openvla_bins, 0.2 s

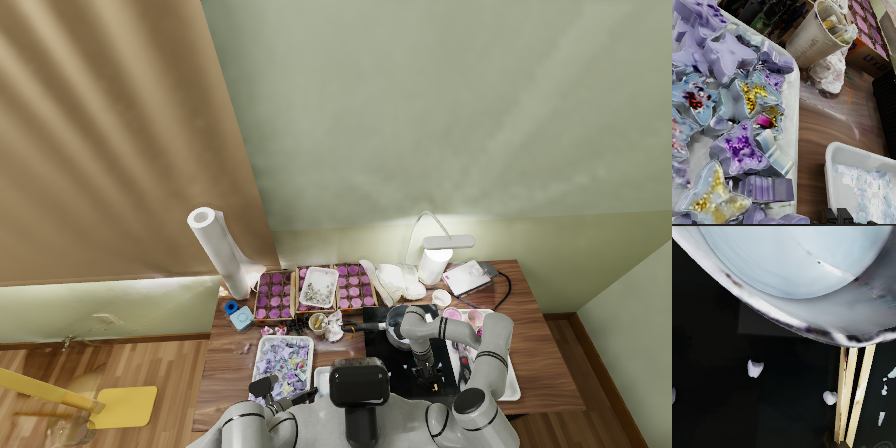R 319 539 1083, 30 81 50, 95 -31 -8, 1. L -75 570 1112, 54 9 83, 78 -42 -46, 5. Camera 1276, -3 -63 -78

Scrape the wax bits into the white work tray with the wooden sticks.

108 131 127 128 128 128 0 128 128 128 128 128 128 0
